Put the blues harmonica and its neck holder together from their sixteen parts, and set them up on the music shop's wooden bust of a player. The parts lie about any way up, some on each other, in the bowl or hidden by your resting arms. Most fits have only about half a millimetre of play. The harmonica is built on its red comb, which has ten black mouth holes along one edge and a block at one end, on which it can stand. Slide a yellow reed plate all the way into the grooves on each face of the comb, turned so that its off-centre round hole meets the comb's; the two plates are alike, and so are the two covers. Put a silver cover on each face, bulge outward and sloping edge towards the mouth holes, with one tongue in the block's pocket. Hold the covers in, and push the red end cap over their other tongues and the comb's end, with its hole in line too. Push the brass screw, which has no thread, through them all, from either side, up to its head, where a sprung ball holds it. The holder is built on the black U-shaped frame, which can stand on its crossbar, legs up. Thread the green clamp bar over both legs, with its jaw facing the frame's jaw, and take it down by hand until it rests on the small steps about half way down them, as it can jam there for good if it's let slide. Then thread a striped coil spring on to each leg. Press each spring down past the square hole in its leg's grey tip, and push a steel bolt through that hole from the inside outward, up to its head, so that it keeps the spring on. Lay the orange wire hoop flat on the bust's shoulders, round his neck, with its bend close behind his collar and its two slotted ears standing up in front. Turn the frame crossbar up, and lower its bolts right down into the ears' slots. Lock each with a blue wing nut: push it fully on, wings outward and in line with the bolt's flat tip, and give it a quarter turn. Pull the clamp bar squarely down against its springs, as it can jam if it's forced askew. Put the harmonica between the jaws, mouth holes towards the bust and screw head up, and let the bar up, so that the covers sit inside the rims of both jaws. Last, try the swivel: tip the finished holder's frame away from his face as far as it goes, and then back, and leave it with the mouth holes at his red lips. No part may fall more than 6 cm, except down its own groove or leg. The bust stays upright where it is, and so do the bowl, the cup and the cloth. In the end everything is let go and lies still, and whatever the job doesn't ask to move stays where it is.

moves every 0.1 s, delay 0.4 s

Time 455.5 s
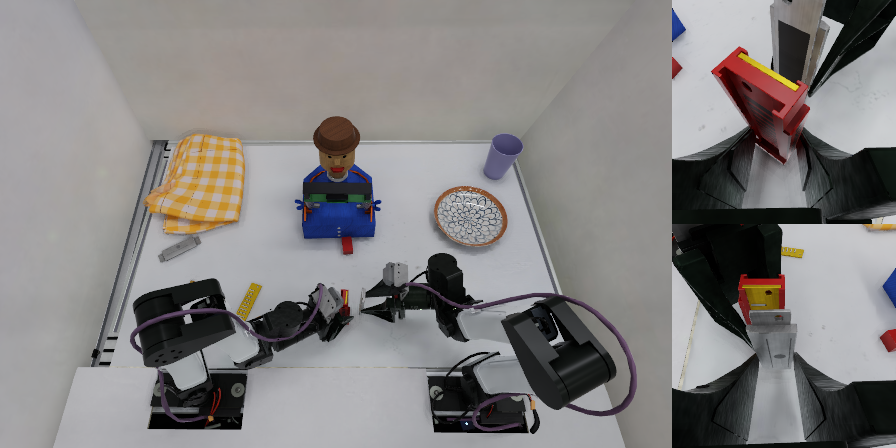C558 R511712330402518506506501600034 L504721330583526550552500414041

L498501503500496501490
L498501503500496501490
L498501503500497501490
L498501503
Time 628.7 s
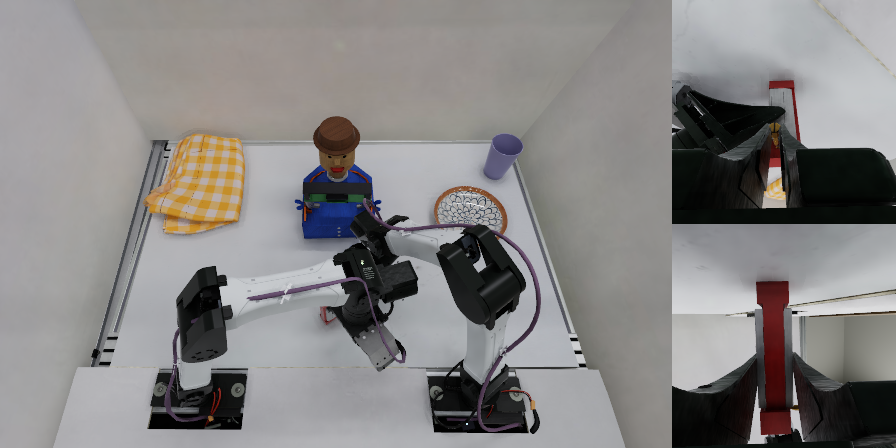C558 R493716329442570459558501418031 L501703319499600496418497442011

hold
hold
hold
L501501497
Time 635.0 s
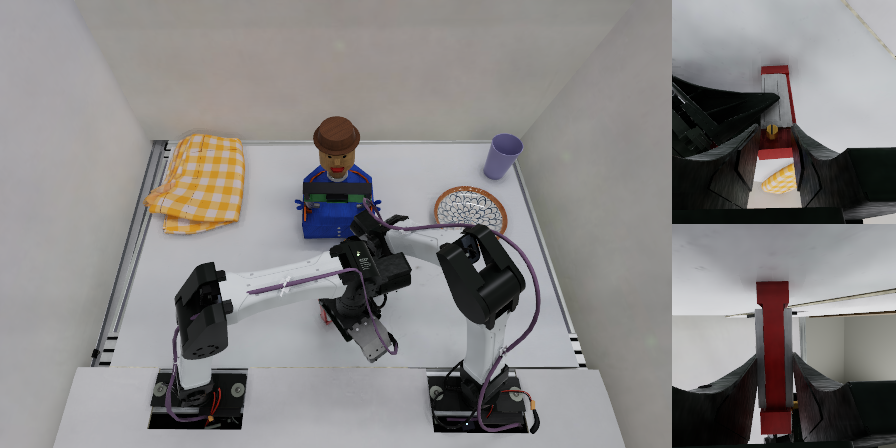C558 R494716329442570459558500418031 L497703323494600497419493442033

hold
L501500497
L503500495
L504500494
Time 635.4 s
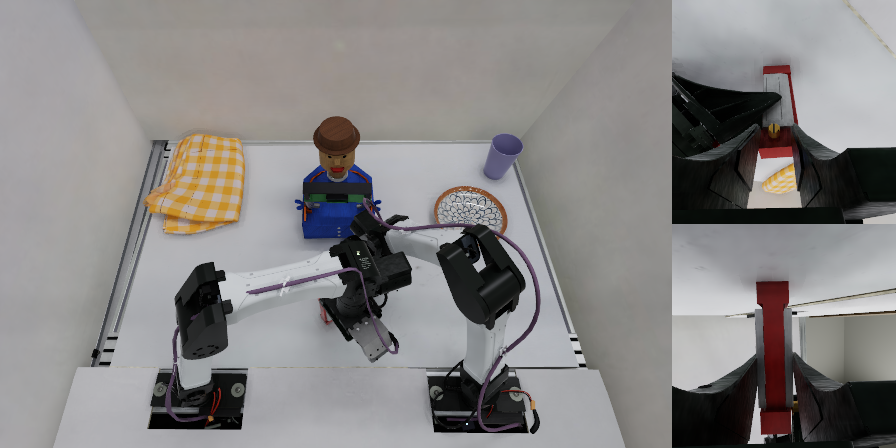C558 R494716329442570459558500418031 L498702323495600497419494442033

L506501493
L507502491
L505503491
L502504493
L499505495499498502500
L498505497
L498505497
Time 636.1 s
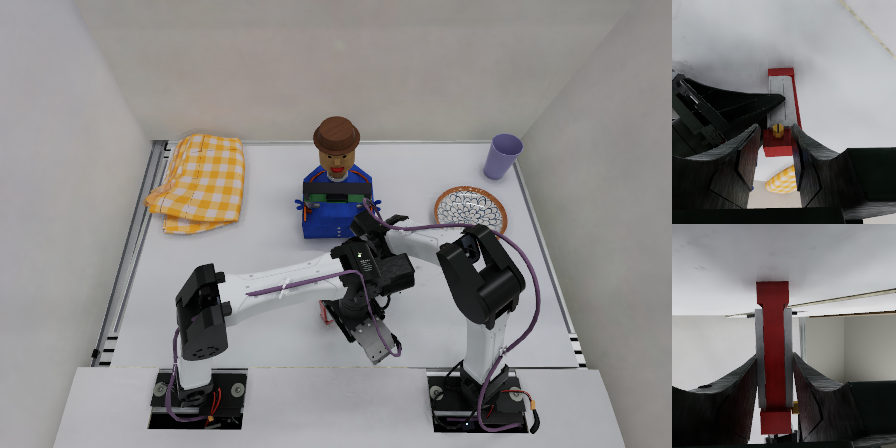C558 R494716329442570459558500418031 L500701322497600498418496443033

L498505497
L498505497
L498504497
L499504498
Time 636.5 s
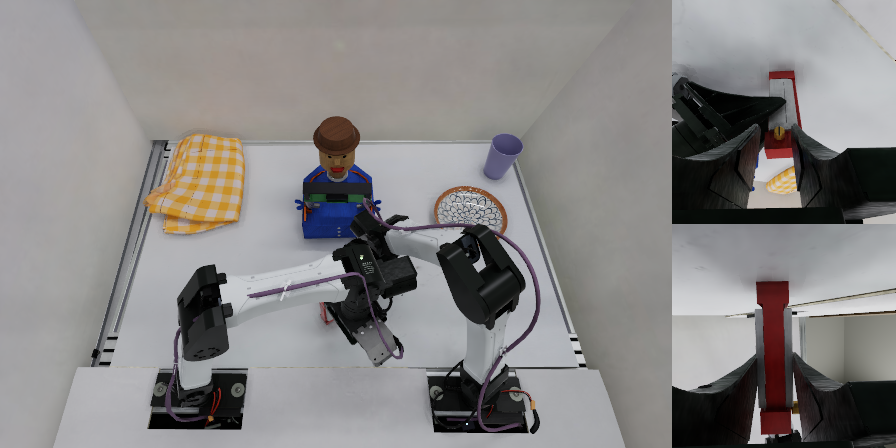C558 R494716329442570459558500418031 L500701322497600498418496443033

L498503499
L498502499
hold
hold
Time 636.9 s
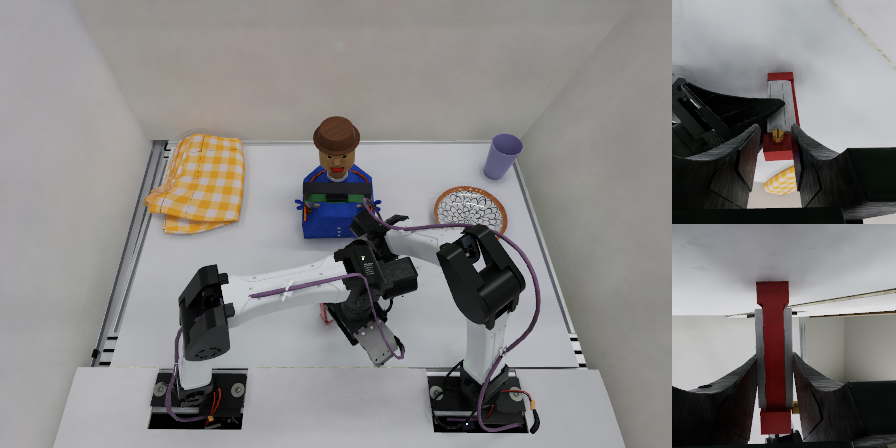C558 R494716329442570459558500418031 L500702321496600497419495442033

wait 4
L499500500500501500467
L500499500500501500467
L500499500500500500479
hold
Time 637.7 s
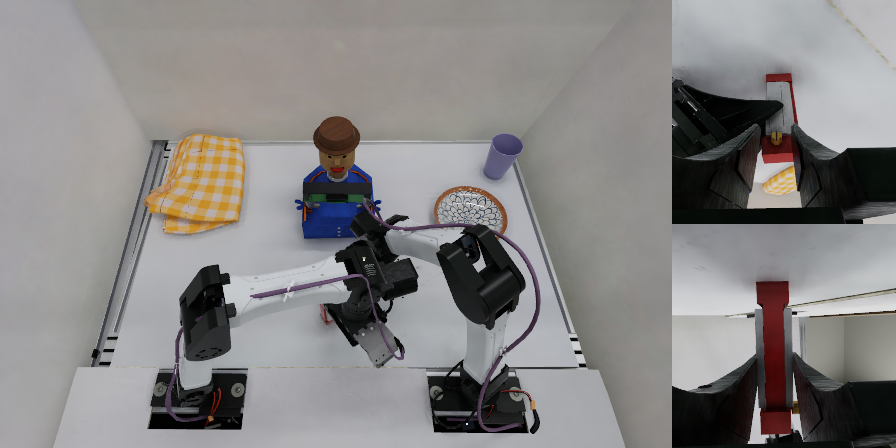C558 R494716329442570459558500418031 L500703321495600497419495442033

hold
hold
hold
hold
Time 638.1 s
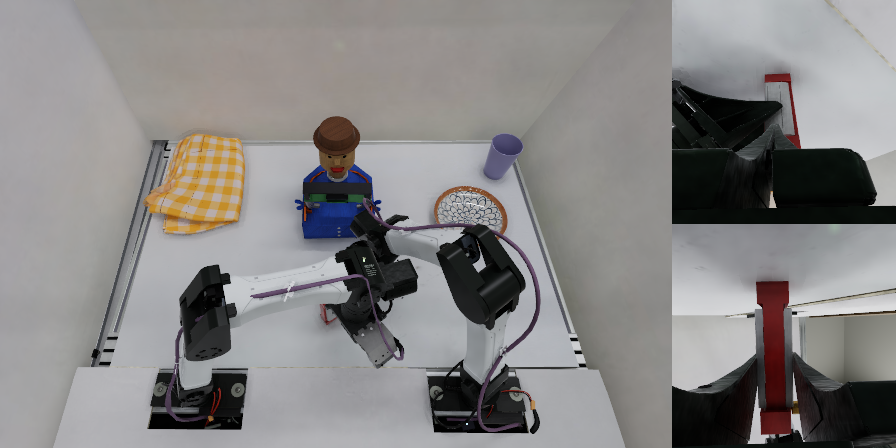C558 R494716329442570459558500418031 L500703321495600497419494442000

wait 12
L501499501
L502499501
hold
hold
hold
hold
hold
L498501502
L496501505
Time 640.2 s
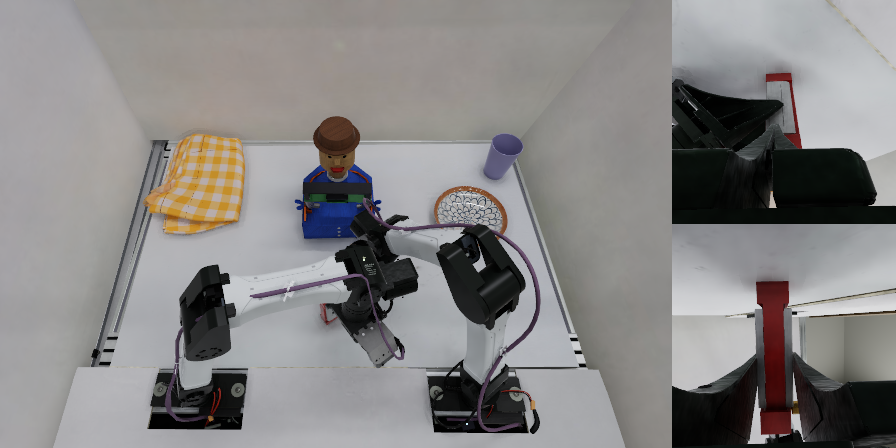C558 R494716329442570459558500418031 L500702321496600497419495442000

R500500499 L494501507
R501500498 L492501508501500502500
R502501496499499499490 L491500508502500503500
R503501495 L490500508502500503500
R504501494499498499490 L489500508503500504500
R504501493498498498490 L489500509503500504500
R504501493 L489500509504500504500
R504501493498498498490 L490499509503500504500
R503501496499499499490 L494500506502500502500
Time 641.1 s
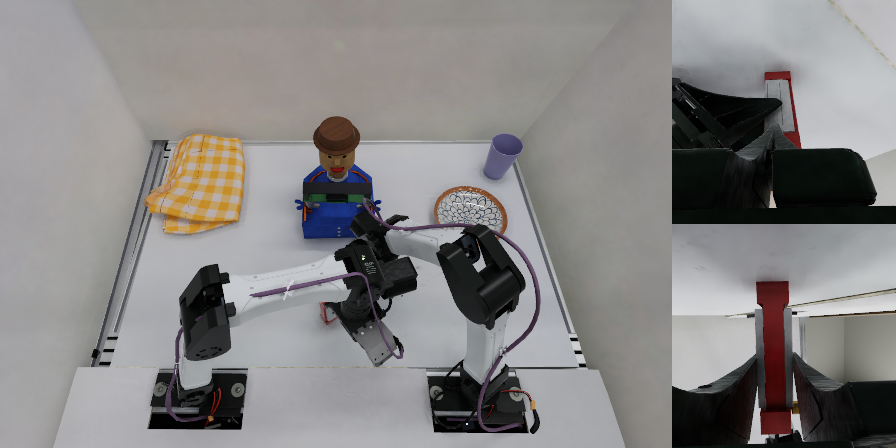C558 R494716329442570459558500418031 L499702321495600497419494442000

R503500498 L497501503501501501500
R502500500500500500490 L499501502501501500500
R500500501 L501502501500501499500
R500500501 L502502501
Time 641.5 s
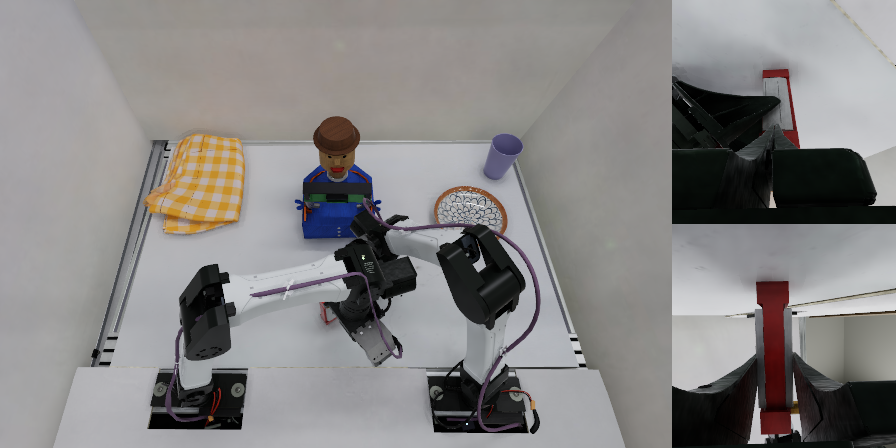C558 R494716329442570459558500418031 L499702322494600497419493442000

R500500501501500500490 L503502500
L505502497
L507501495
L507501495
L505501497
L502501500
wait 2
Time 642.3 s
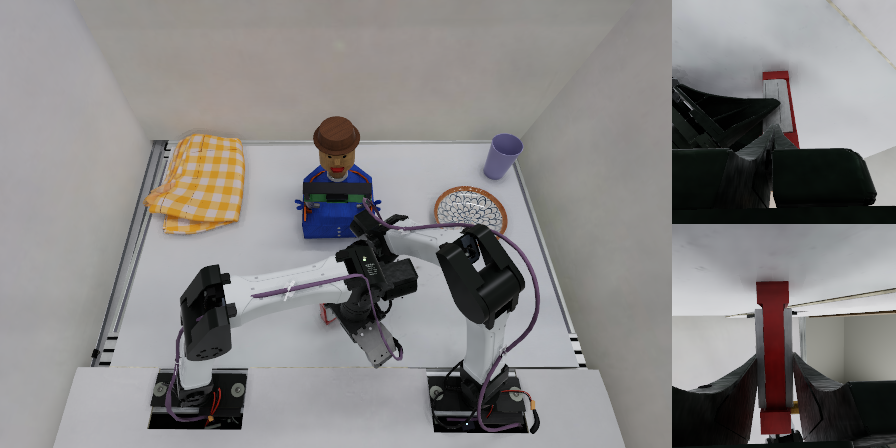C558 R494716329442570459558499419031 L499702321494600497418493443000

hold
hold
hold
hold
L499501504
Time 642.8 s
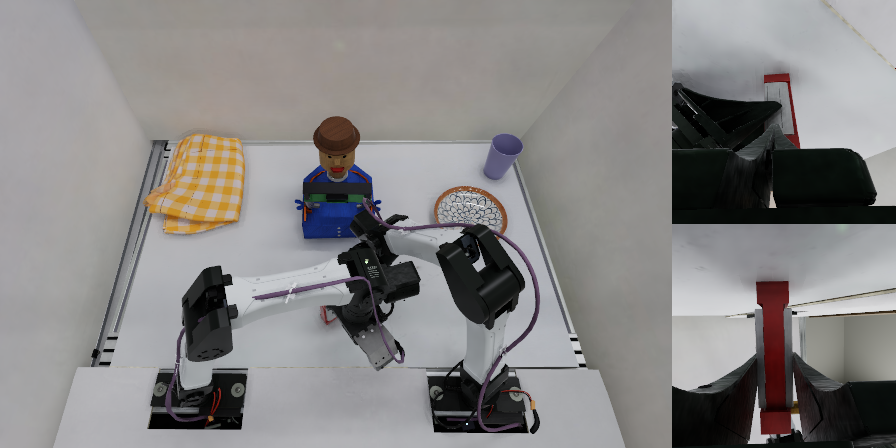C558 R494716329442570459558499419031 L500702320494600497418493443000

L496501507500499499500
R500500499 L493500509
L491500509501500501500
R501500496499499500490 L489500508
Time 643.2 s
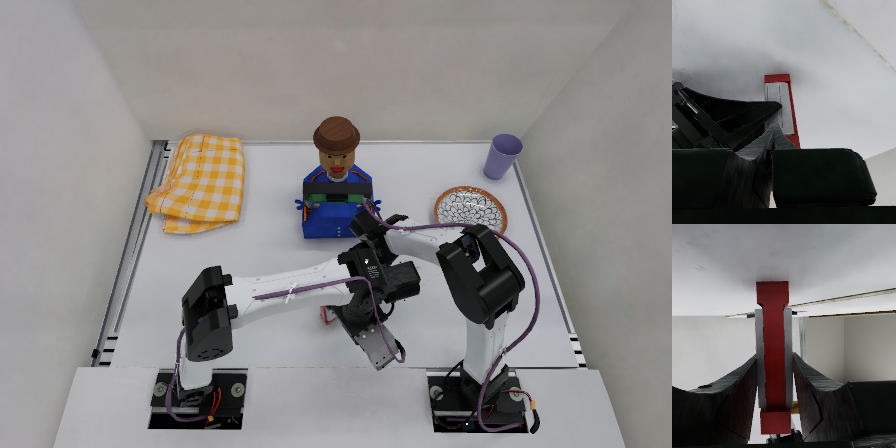C558 R494716329442570459558499419031 L500702320494600497419494442000

R502500494499499499490 L488499506502501503500
R504500492498498499490 L487499506502502504500
R505501491497498498490 L486498507503502505500
R506501489497497498490 L484498508504502506500
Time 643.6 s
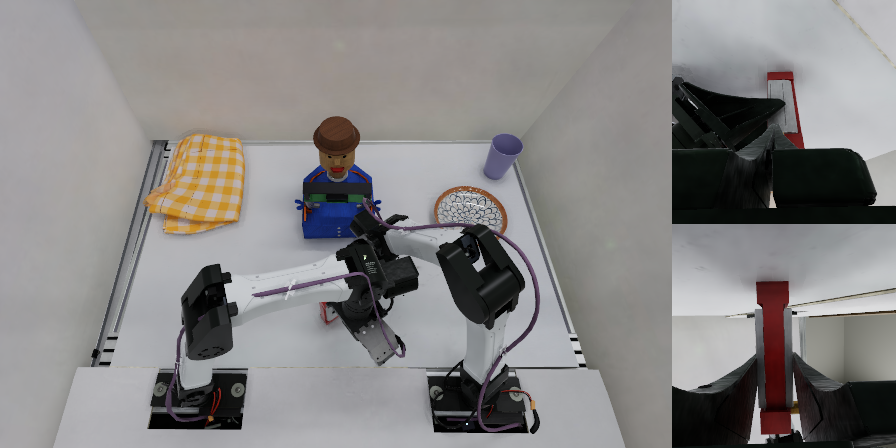C558 R494716329442570459558499419031 L500702322495600497420495441000

R507501488496497498490 L483497508504502506500
R507501488496497498490 L483497508504502506500
R507501488496497498490 L482497508504502507500
R507501488496497497490 L482497508504502507500
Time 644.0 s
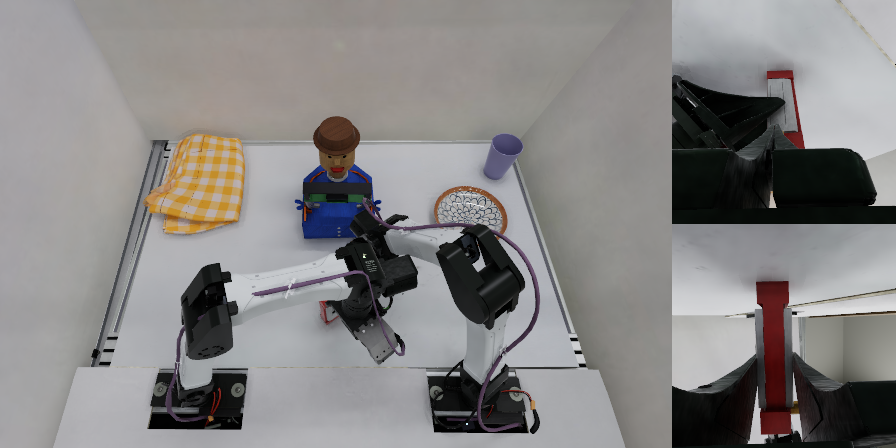C558 R494716329442570459558500419031 L500702322495600497420494440000

R507501488496497497490 L482497508504502507500
R507501488496498497490 L482497508504502507500
R507501488496498498490 L482497508504502507500
R507501489496498498490 L483497508504502507500
R507501489496498498490 L483497507504501506500
R507501489497498497490 L483497507504501506500
R507501489497498497490 L483498507504500506500
R507501489497498497490 L483497508504500506500
R507501489496498497490 L483497508504500506500
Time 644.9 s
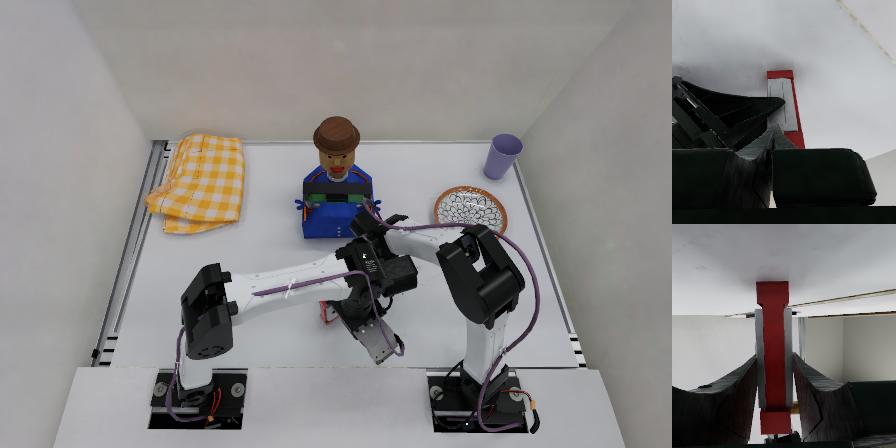C558 R494716329442570459558500419031 L500702322495600497419494441000

R505500492497499498490 L487498505503500505500
R504500496498500499490 L491498502502501503500
R502500498 L493499500501501502500
R501500500499501500490 L496499498500501500500
R500500501 L498499497
R500500502500502500490 L500500495499501499500
R500500503 L502499493
R500500502 L504499491
R500500502 L504499491
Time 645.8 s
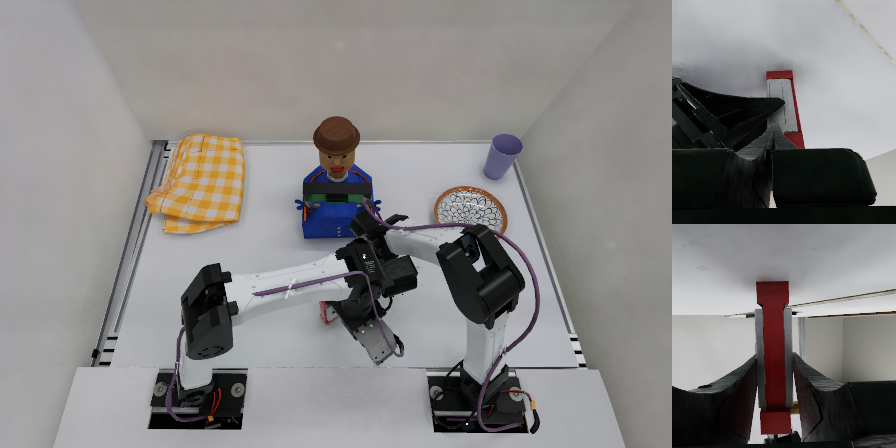C558 R494716329442570459558500419031 L500703322495600497419494442000

R500500502 L505499489
R500500502 L507499487
R500500502 L507499487
R500500502 L507499490
L506499493
L505499494
L506499494
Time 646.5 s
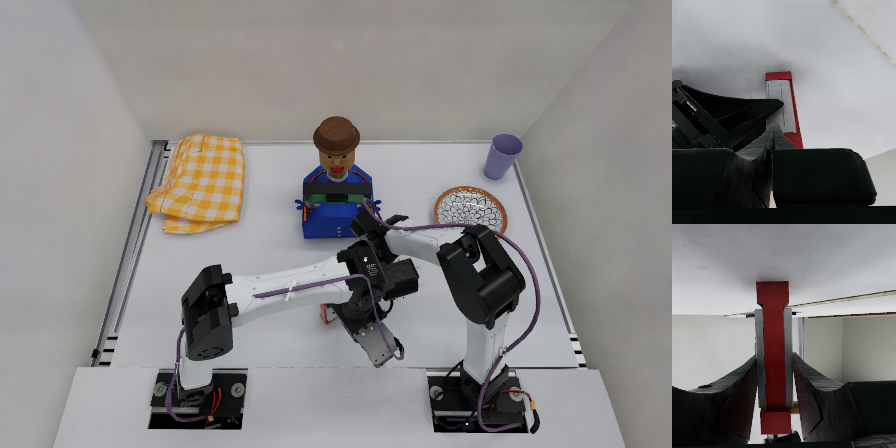C558 R494716329442570459559501419031 L500703321494600498418494442000

L506499494
L506499495
L505499496
L504499498
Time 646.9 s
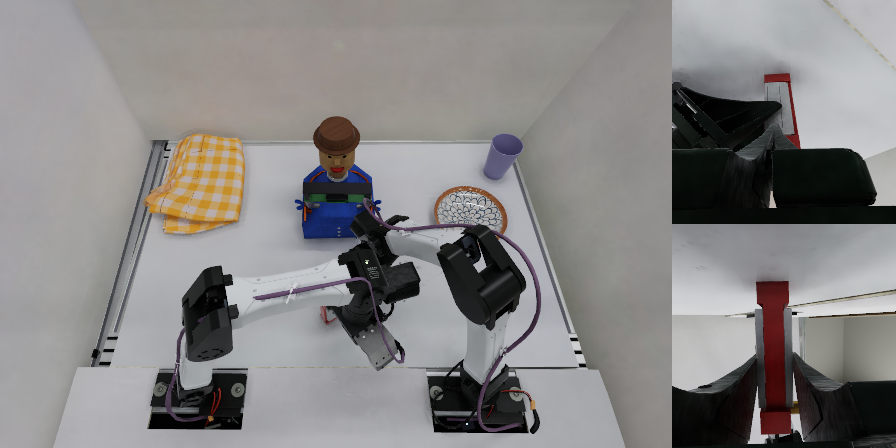C558 R494716329442570459558500419031 L500703320494600498419494442000

L504499499
L504499499
L503500499
L502501499
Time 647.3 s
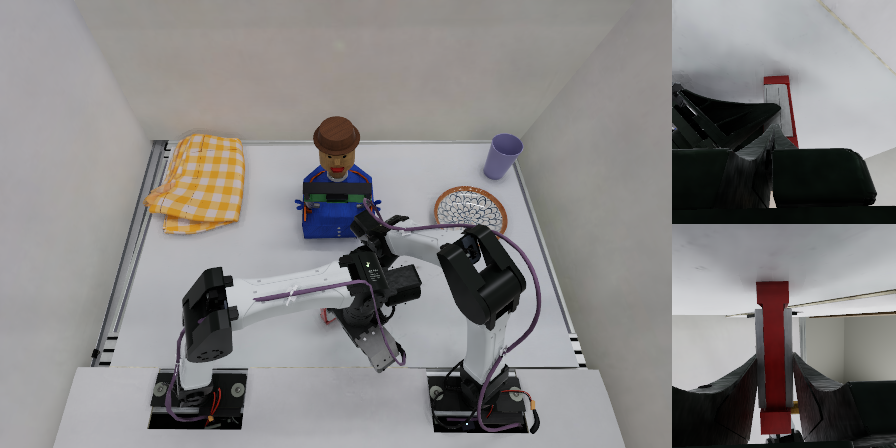C558 R494716329442570459558500418031 L500703319494600498419494442000

hold
hold
hold
hold
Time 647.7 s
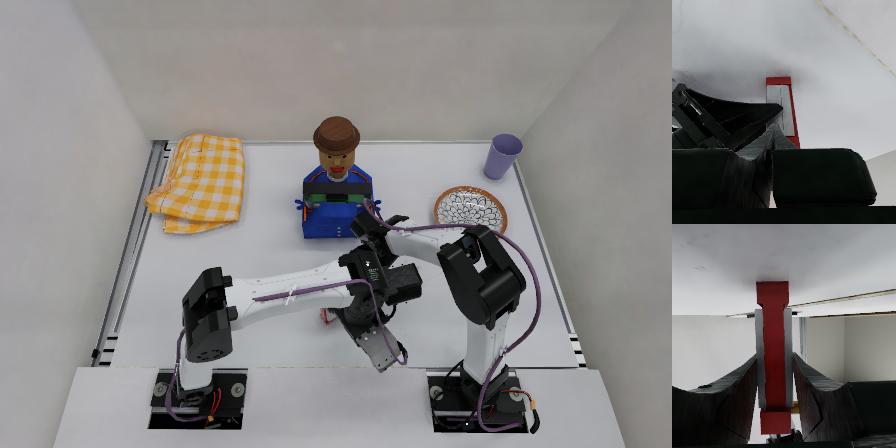C558 R494716329442570459558500418031 L501702319495600497419495442000

R499500500500500500519 L502487498500500500517
R499500500500500500519 L504471495500500500517
R499500500500499500516 L507455500501493492515
R499498500 L505446504502487484500
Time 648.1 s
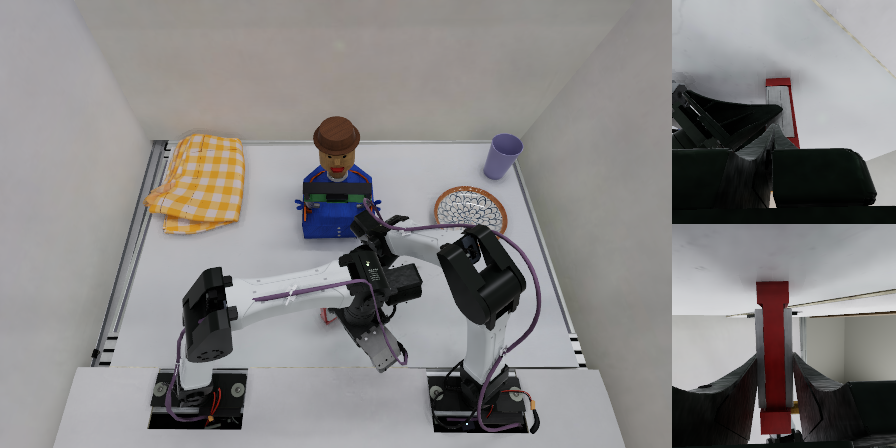C558 R494716329442570459558500418031 L501702319495600497419494442000

R499498500 L498447516503474475500
R498497501 L496443526505464465500
R498497500 L493446540507452459500
R498497500 L492457546508445459500
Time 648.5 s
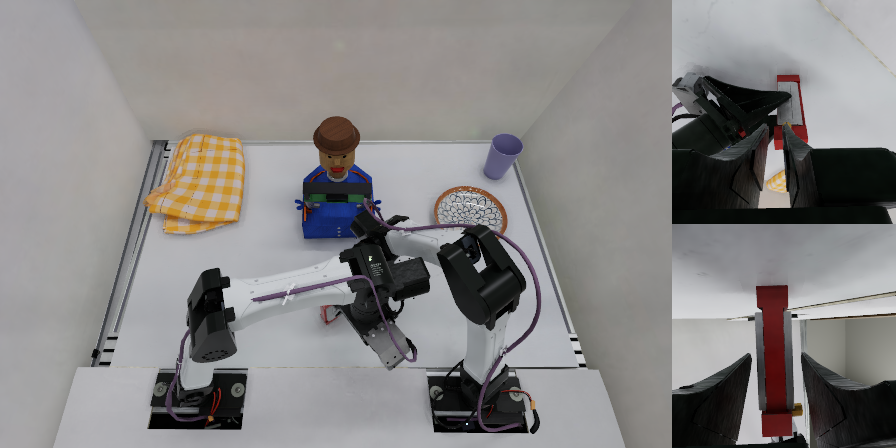C558 R494717329443572460557499418049 L506695319501600498420500441017

R498497500 L493476549505441461500
R498497501 L494489553504438463500
R500493503501500501500 L490496556503436463500
R503488505502501499500 L486493558504435461500
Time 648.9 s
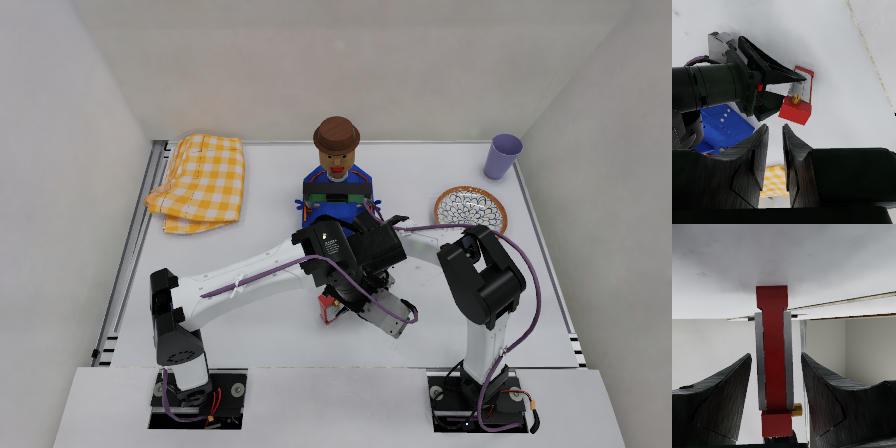C558 R494717329443572460557499418049 L503680325529596507446522418017

R505484506502501497500 L483489557505435457500
R508480507503501496500 L480486557506435454500
R509479508505501495500 L478486555507437451500
R509479506506501495500 L476486555508438450500
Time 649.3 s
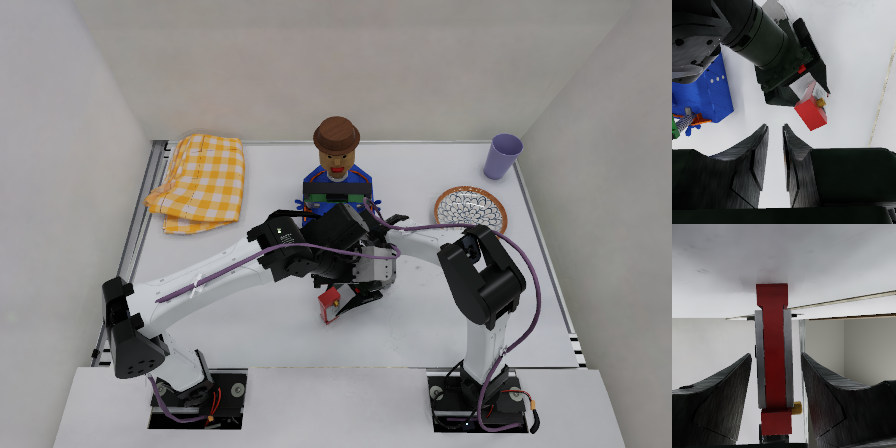C558 R494716329443572459558500419049 L498681337544585528506528404017

R507483502506501495500 L473486554508440447500
R505486500505500496500 L471483553510441444500
R503491500504500497500 L467481551512444441500
R503494502504501497500 L465479548514446439500
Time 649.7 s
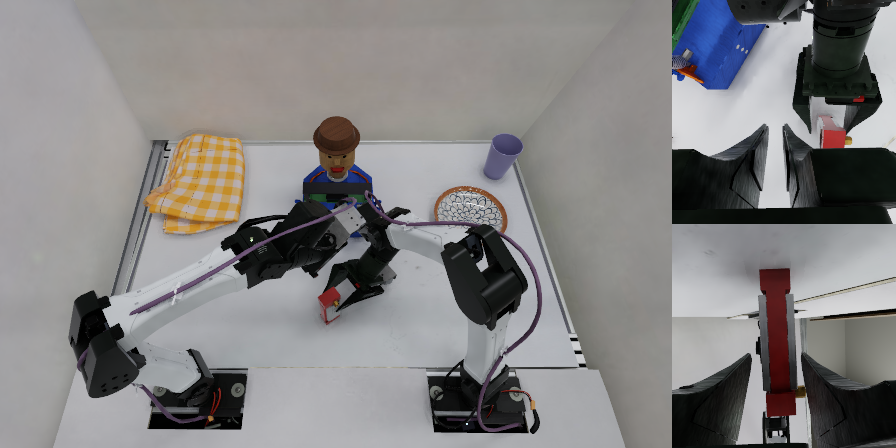C558 R495712330445573459558498418049 L490685349545571555566515426017

R502495502504501498500 L463478546516449436500
R502495502504501498500 L462477544517452434500
R502495502504501499500 L463481542519457431500
R501495502503501499500 L464482539521462429500
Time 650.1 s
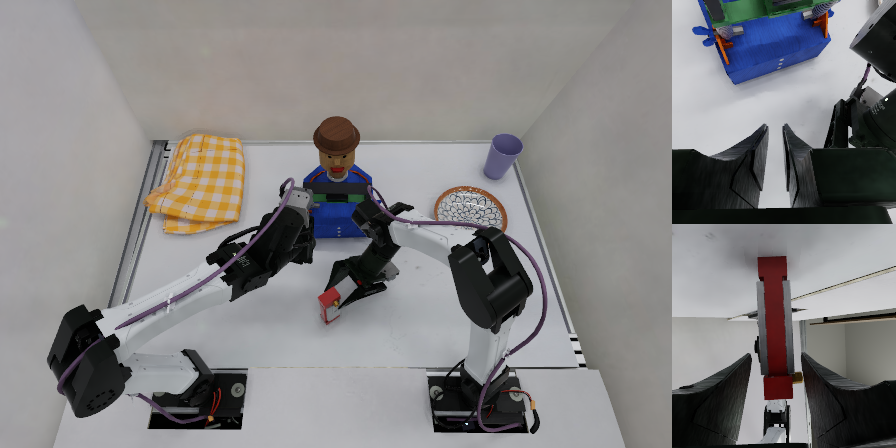C558 R496709331447575461558498418049 L481689361535553577594480471017

R500496501 L470488533522470430500
L474492526522476433500
L482479517521484450500
L487464511520489465500
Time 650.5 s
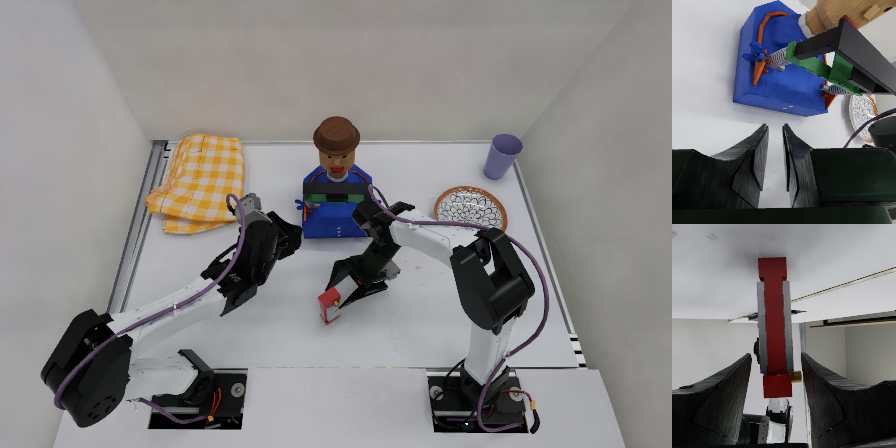C558 R496709331447576462558499418049 L472693371520534592575434509017

L489453508519492477500
L488460505515493485500
L487474502510494491500
L488483500507495495500
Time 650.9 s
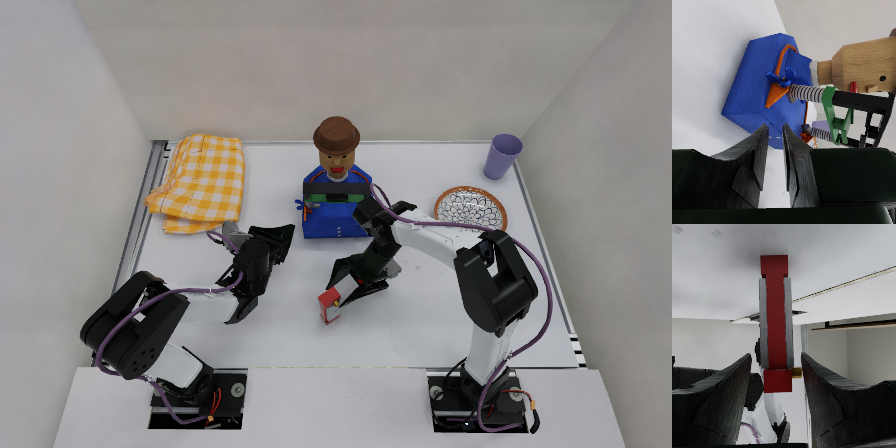C558 R497708331448577464557500418049 L467703377512523597532407518017

L491489499505497498500
L495491499503498499500
L498494500
hold
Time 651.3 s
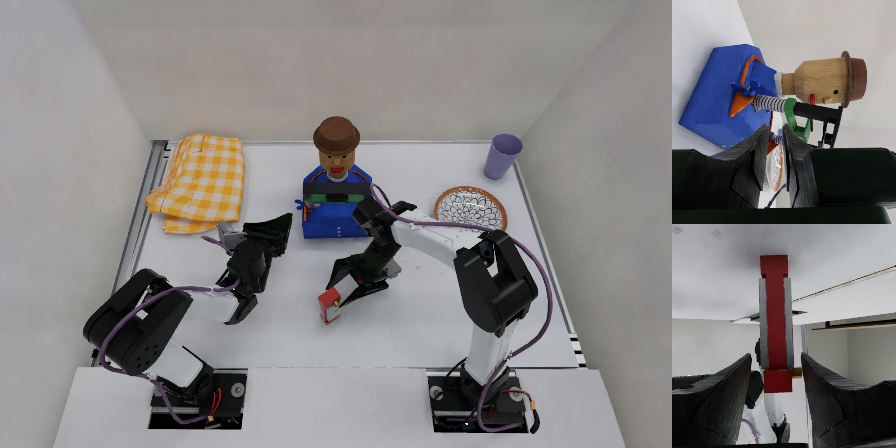C558 R497708331448577464557500418049 L466695379511510599517402508017

L502503500
L502505500
L502505500
L502505500
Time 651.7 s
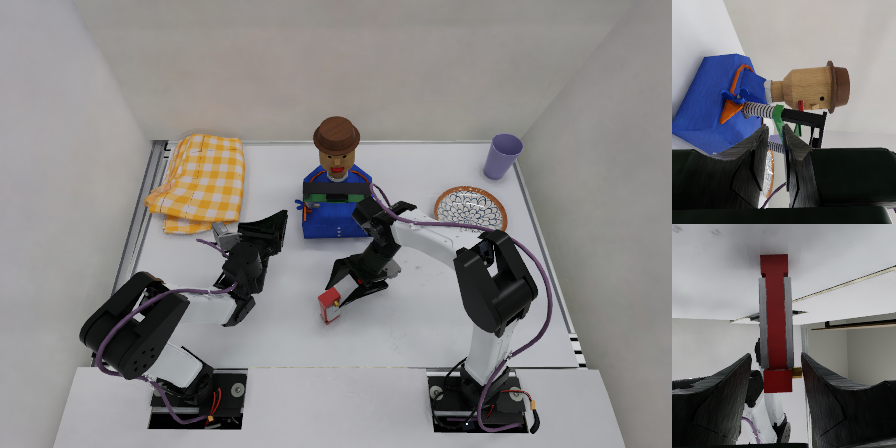C558 R497708331448577464557500418049 L464691379508505600514401504017

L502505500
L502505500
L502504500
L502502500
L501502500
hold
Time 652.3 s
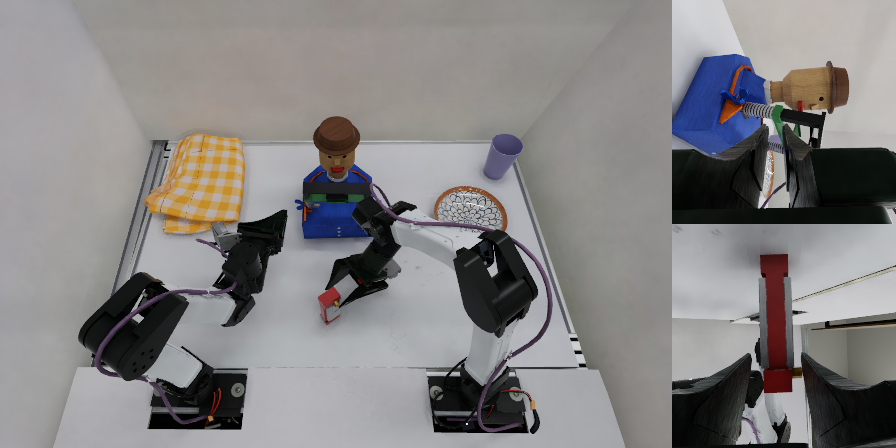C558 R497708331448577464557500418049 L464691379508506600514401505017

hold
hold
R500501499500500500460
R500501499500500500460
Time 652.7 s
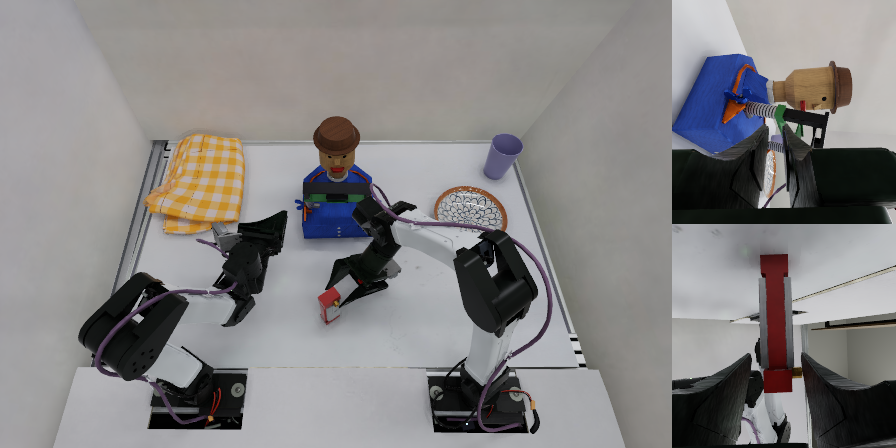C558 R497708331448577464557500418049 L464692379508507599515401506017

R500501499500500500462
R501501499500500500469
R500501499500500500469
R501501499500500500469
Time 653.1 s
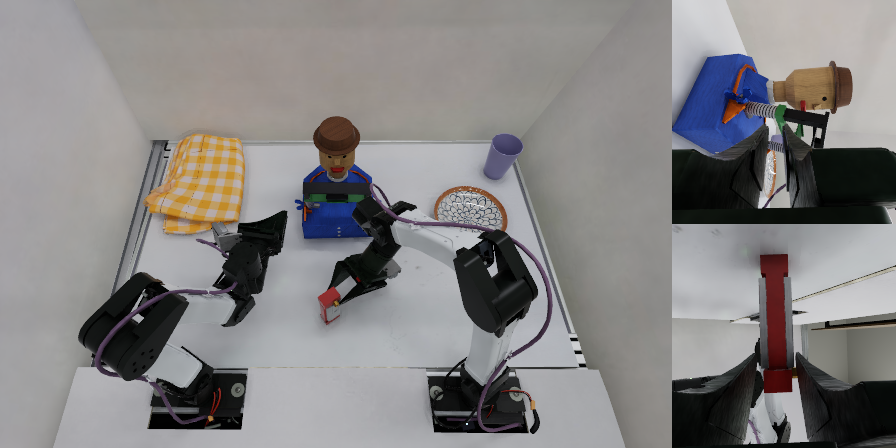C558 R496708331448577464557500418034 L464692379508507599515401506017

hold
R501501499
R501501498
R501501498
R501501498
R501501498
R501501498
R501501498
R501501499
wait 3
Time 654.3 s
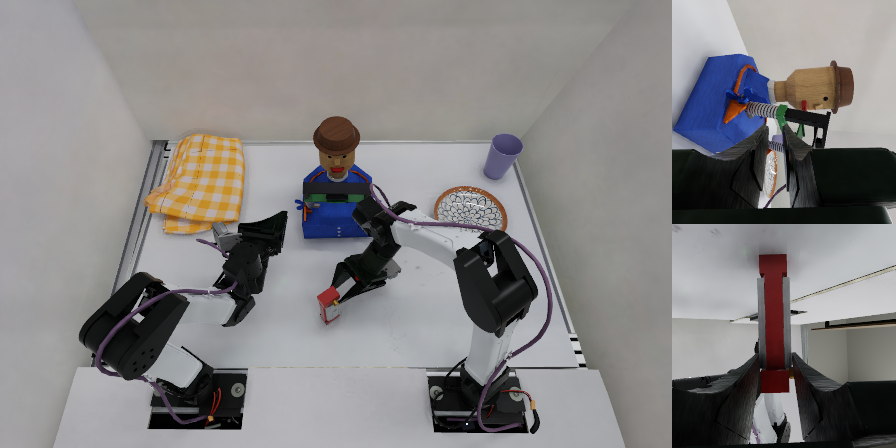C558 R496708331448577464557500418031 L464692379508507599515401506017

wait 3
R500495499
R500489500
R500484500
R500478499
R502471503510494507490
R502464508521489515490
R503467513536481525490
R505475517546475531490
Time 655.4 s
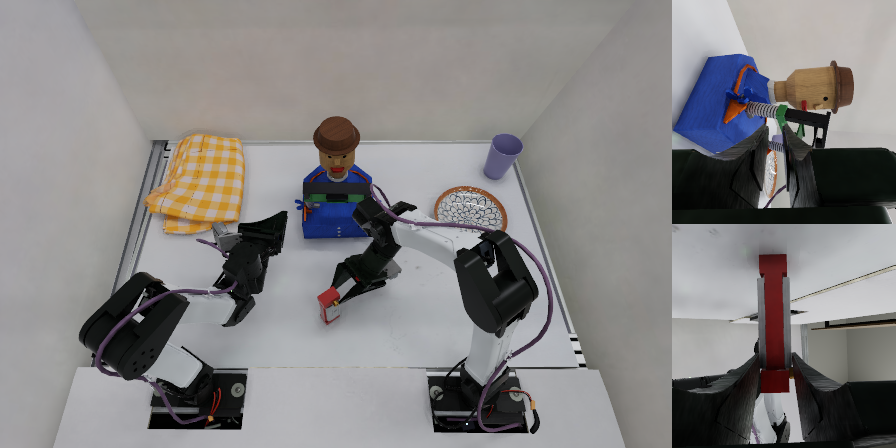C558 R497708330448577463557499418031 L464692379508507599515401506017

R508489519553471532490
R510498524557469531490
R510501530562467529490
R509499533566466527490
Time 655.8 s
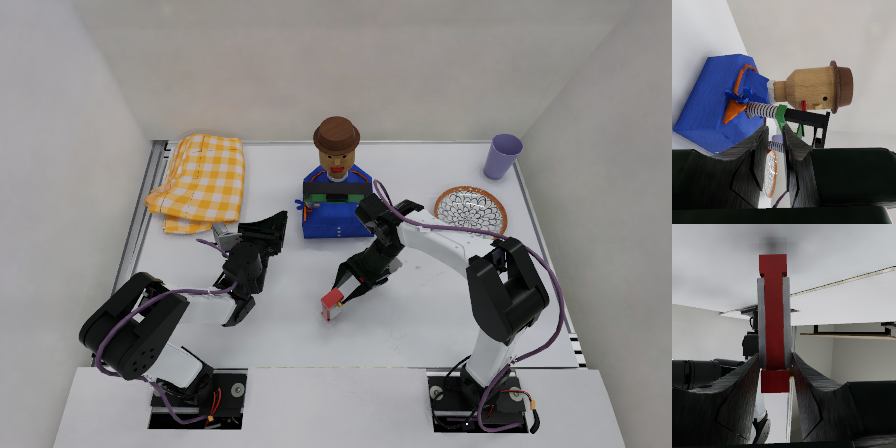C558 R499703329445578469565516425031 L464692379508507599515401506017

R509497538569466525490
R510496541572466522490
R510494545574467518490 L510499499501501499500
R509491548575468515490 L519498498502503498500
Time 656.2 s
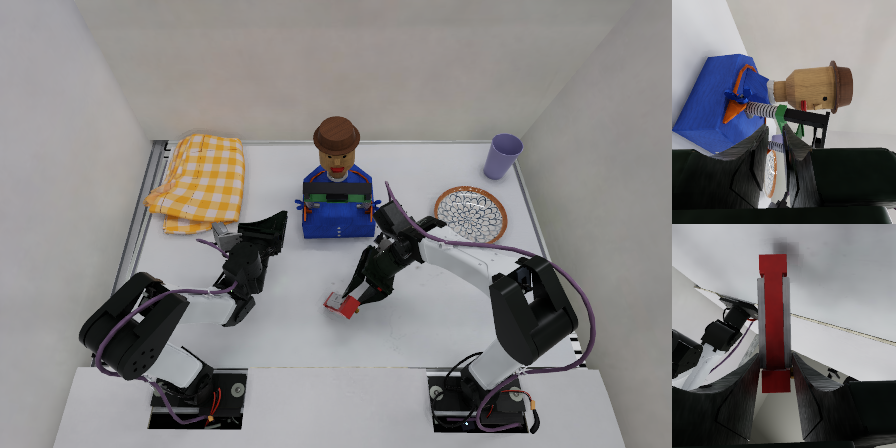C558 R505707330435575486573556461031 L464692379508507599515401506017

R508485551577469512490 L529498497504504496500
R507481555579471509490 L535494497506503494500
R508474557580473506490 L535491499507501491500
R507468559581474503490 L534490501507499490500
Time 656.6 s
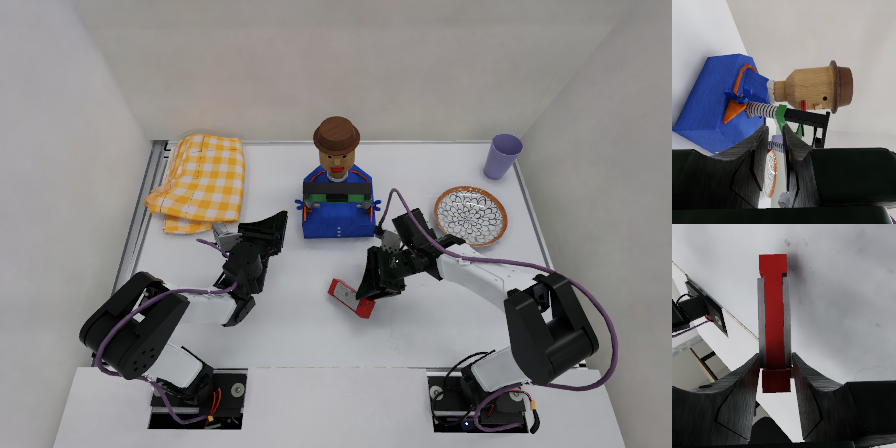C558 R512713335427568504568571520031 L465693379508507599515401506017

R508460560582477499490 L529492503507497489500
R509454560584479497490 L526496504506496489500
R510446557584481493490 L522500505505495489500
R512439557585484491490 L520501506504495489500
